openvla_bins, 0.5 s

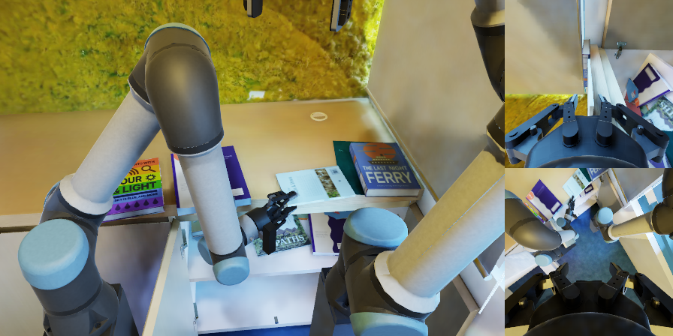R 43 -156 398, 0 79 61, 87 30 -39, 85. L 113 99 1122, 77 -39 51, 0 80 60, 42. Camera 1183, 0 -79 -61

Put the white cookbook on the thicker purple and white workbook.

128 128 128 128 128 128 255 127 129 128 130 128 127 1
